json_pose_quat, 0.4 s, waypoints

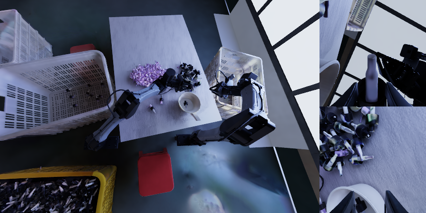R 330 -448 153, 45 29 -85, -40 -79 -47, 32. L 370 -288 130, -7 -99 -15, 45 -17 88, 29. Camera 31 -11 745, 29 -10 -95, -3 -100 9
{"right": {"position": [0.330, -0.448, 0.153], "rotation": [0.205, -0.927, 0.255, -0.185], "gripper": 0.032}, "left": {"position": [0.370, -0.288, 0.130], "rotation": [0.628, 0.743, 0.152, -0.175], "gripper": 0.029}}

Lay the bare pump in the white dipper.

{"right": {"position": [0.316, -0.366, 0.178], "rotation": [0.301, -0.920, 0.186, -0.166]}, "left": {"gripper": 0.000}}
